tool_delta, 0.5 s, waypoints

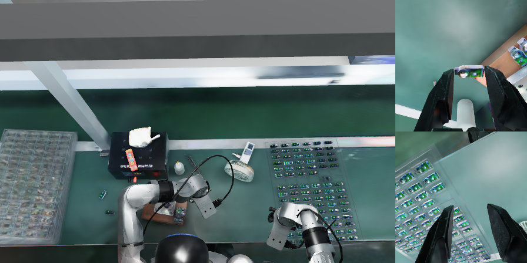R 245 1010 119, 0 100 -1, -91 1 41, 36. L -16 1060 212, -1 100 1, -86 -1 -51, 32. Camera 1119, -1 92 40, 100 1 0

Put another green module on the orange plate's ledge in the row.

R500500500500500500501 L488552508499501582494
